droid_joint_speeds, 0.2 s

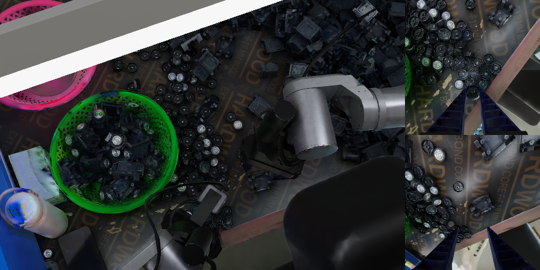R joints -50 -45 56 -117 -61 83 26, 274 -62 90, 4 18 -98, -66 -73 -16, 50. L joints -19 51 -54 -137 23 73 72, 233 89 60, 29 -33 -90, -83 -55 -7, 23. Camera 100 142 1211, 25 -11 -96, -41 -91 0

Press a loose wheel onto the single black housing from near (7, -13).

[0.26, 0.05, -0.03, 0.36, -0.05, -0.13, 0.12, 0.51, -0.57, -0.28, -0.04, 0.16, 0.59, 0.96, 0.05, 0.96]
